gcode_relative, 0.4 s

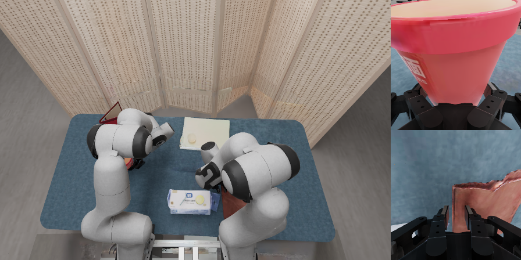R 230 -186 31, -35 -27 -90, 4 -96 27, 26. L 382 344 46, -44 78 -45, 87 49 1, 81. Camera -137 -27 1261, 52 -1 -86, -1 -100 1

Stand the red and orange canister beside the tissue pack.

T1 G91 G1 X25.1 Y-39.5 Z59.8 A0.0 B0.0 C-0.2 S69.4
T2 G91 G1 X0.4 Y0.2 Z0.4 A0.0 B0.0 C0.0 S50.6
